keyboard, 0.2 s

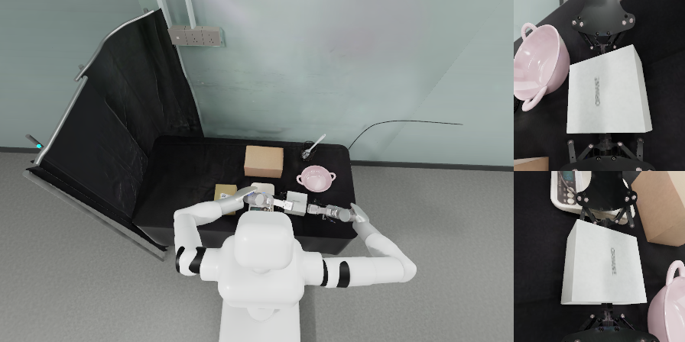R 286 1342 538, -62 63 47, 17 -47 86, 0. L 163 1340 563, 68 69 25, -17 48 -86, 0. Camera 1377, 1 87 49, 100 -1 0

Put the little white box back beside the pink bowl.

R> d5 r1 s2 L> a6 r1 w1
